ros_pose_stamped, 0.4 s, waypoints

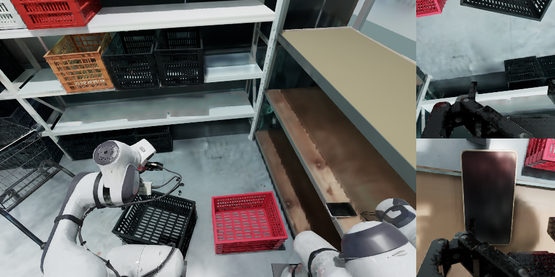R 100 -590 691, -3 14 -99, 96 29 2, 88. L 343 359 912, 46 0 -89, 1 100 1, 87. Camera -129 78 1607, 68 3 -73, 3 -100 -1
right_pose: {position: {x: 0.1003, y: -0.5900, z: 0.6911}, orientation: {x: -0.596, y: -0.800, z: -0.049, w: 0.053}}
right_gripper: {position: 0.0878}
left_pose: {position: {x: 0.3430, y: 0.3586, z: 0.9115}, orientation: {x: 0.006, y: 0.971, z: 0.004, w: 0.239}}
left_gripper: {position: 0.0871}

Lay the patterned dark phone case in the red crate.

right_pose: {position: {x: 0.0740, y: -0.6028, z: 0.6897}, orientation: {x: -0.603, y: -0.793, z: -0.050, w: 0.064}}
left_gripper: {position: 0.0878}
